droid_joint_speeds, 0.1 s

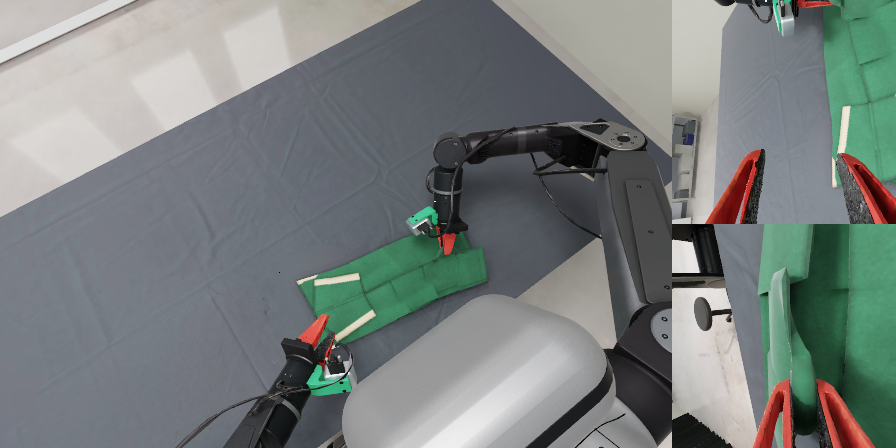R joints 15 126 -79 24 -84 -27, 268 -279 74, -61 35 -71, 69 -20 -70, 11. L joints -14 129 -19 73 57 5, 269 55 245, 38 -78 -50, -64 17 -75, 39. Camera 218 67 926, 27 -19 -94, -58 -82 0

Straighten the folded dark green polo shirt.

[-0.09, 0.13, -0.29, 0.07, -0.09, -0.09, 1.00, -0.17, -0.22, 0.05, -0.18, -0.19, 0.01, 0.59]
